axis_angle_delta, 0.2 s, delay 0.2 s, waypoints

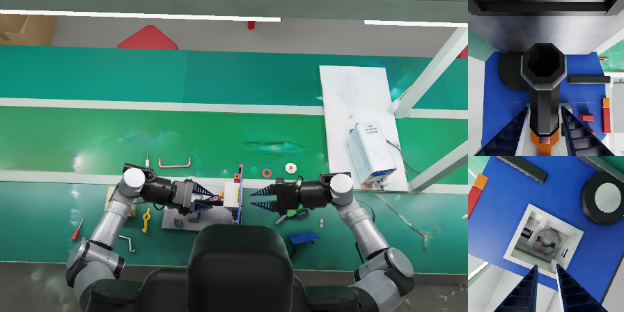R 351 -80 174, 4 93 -36, -87 -14 -47, 24. L 357 64 110, -4 -87 -48, 100 -3 -2, 42. Camera 30 -11 1227, 41 0 -91, 3 -100 1

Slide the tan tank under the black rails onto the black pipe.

right position: 0.1 0.0 0.0; rotation: -0.64 0.21 -0.74 0.6; gripper: 2.3
left position: -0.1 3.0 2.0; rotation: 0.94 -0.05 -0.35 0.1; gripper: 8.2
